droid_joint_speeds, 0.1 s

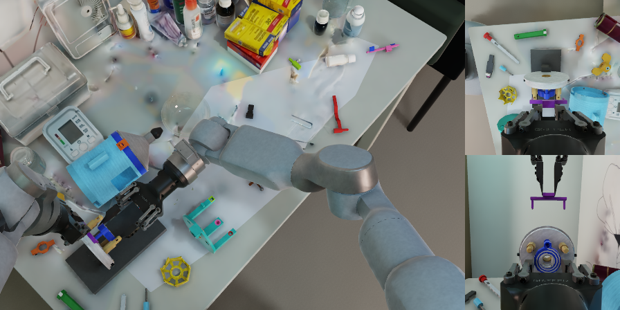R joints -19 73 -45 38 61 31 -75, 489 75 119, -13 99 -2, 99 13 0, 46. L joints -64 -69 123 -95 95 -27 -39, 487 102 246, 2 -17 -98, 99 12 0, 22. Camera 126 24 1280, 28 -21 -94, -59 -81 0

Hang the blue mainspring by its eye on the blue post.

[0.00, 0.02, 0.00, -0.03, 0.00, 0.01, -0.01, 1.00, 0.00, 0.00, 0.00, 0.00, 0.00, 0.00, 0.00, 1.00]
